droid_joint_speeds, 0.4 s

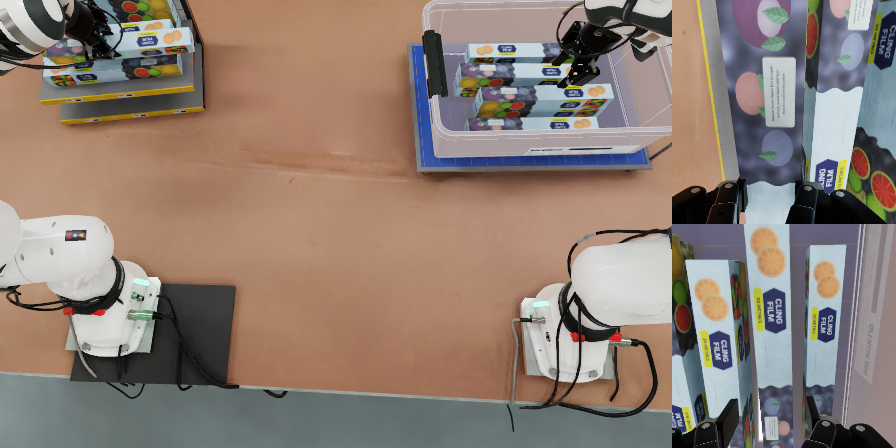R joints -6 2 5 -127 15 127 75, 524 -488 215, -3 20 -98, -100 -8 1, 60. L joints 9 -5 -4 -139 -23 147 -74, 541 560 223, 29 -18 -94, 95 17 26, 37. Camera -196 -1 1142, 33 1 -94, 5 -100 0

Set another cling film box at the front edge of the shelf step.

[-0.02, 0.10, -0.01, -0.04, 0.02, 0.12, -0.07, 0.33, 0.04, 0.05, 0.06, 0.02, -0.04, 0.00, 0.14, 1.00]
